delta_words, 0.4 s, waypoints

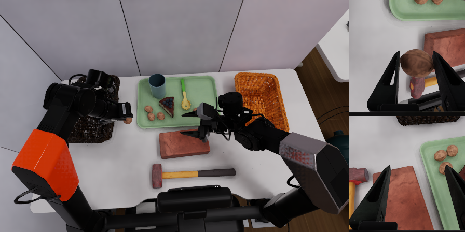R 34 596 246, -95 30 12, 13 0 99, 60. L -171 599 269, 33 92 22, 93 -35 9, 36. Camera 766, 0 91 42, 100 0 0

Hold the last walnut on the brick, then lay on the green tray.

R right 0 open 1 L right 104 down 3 near 17 tipaway 2 cw 8 tipright 9 close 36
